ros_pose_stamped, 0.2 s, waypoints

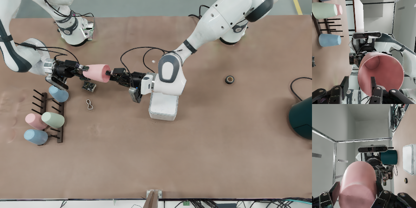R 445 -272 311, 23 96 17, 3 17 -99, 64. L 445 -194 287, -24 -97 -8, -3 -7 100, 40. Camera 873 34 1054, -35 -1 -94, 0 100 -2
right_pose: {position: {x: 0.4449, y: -0.2718, z: 0.3111}, orientation: {x: -0.640, y: 0.076, z: -0.087, w: 0.759}}
right_gripper: {position: 0.0644}
left_pose: {position: {x: 0.4450, y: -0.1943, z: 0.2868}, orientation: {x: 0.728, y: -0.091, z: -0.080, w: 0.675}}
left_gripper: {position: 0.0399}

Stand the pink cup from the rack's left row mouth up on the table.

right_gripper: {position: 0.0249}
left_pose: {position: {x: 0.4529, y: -0.2034, z: 0.2863}, orientation: {x: 0.719, y: -0.082, z: -0.082, w: 0.685}}
left_gripper: {position: 0.0404}
